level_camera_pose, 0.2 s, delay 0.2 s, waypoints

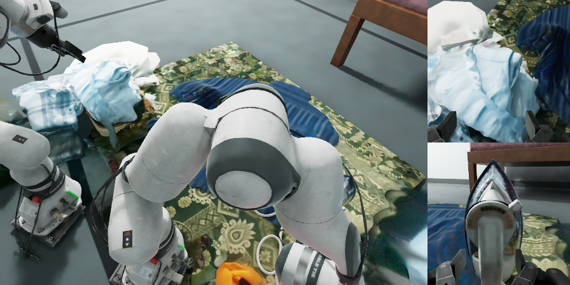R 375 760 314, 56 19 80, 82 0 -58, 68. L -496 472 765, 19 87 45, 91 2 -41, 89. Camera 881, 0 78 63, 100 0 0
R594690329556519580582500442068 L376618441519587545591502459089

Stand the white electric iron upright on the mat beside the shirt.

R596691332556520581582500443068
